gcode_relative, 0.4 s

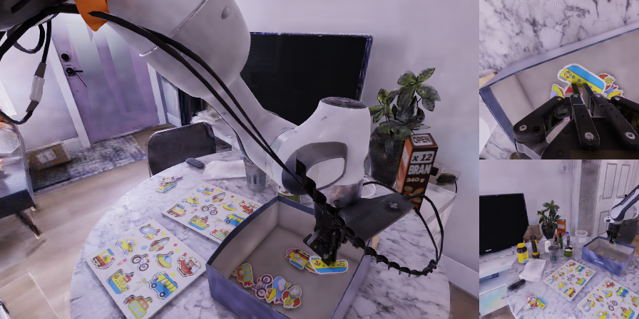R 567 -287 124, 2 -3 -100, -94 33 -3, 12. Camera 147 -421 599, 66 58 -48, 64 -77 -6

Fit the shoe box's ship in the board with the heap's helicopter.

G91 G1 X-38.9 Y90.4 Z13.7 A0.1 B-0.1 C-7.2 S0.0
